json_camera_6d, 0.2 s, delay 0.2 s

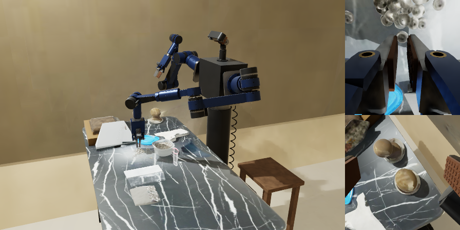R -125 -290 2317, -52 85 10, 21 2 98, 74. L -211 184 1883, -3 87 49, -98 8 -20, 9. Camera 847, 0 -94 -34
{"right": {"position": [-0.125, -0.290, 2.317], "rotation": [-0.828, -0.526, 0.192, 0.214, 0.018, 0.977], "gripper": 0.074}, "left": {"position": [-0.211, 0.184, 1.883], "rotation": [0.213, 0.482, -0.850, -0.977, 0.081, -0.199], "gripper": 0.009}}

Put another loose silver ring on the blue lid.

{"right": {"position": [-0.125, -0.290, 2.316], "rotation": [-0.829, -0.526, 0.191, 0.213, 0.018, 0.977], "gripper": 0.074}, "left": {"position": [-0.168, 0.134, 1.959], "rotation": [0.553, 0.414, -0.723, -0.830, 0.195, -0.522], "gripper": 0.006}}
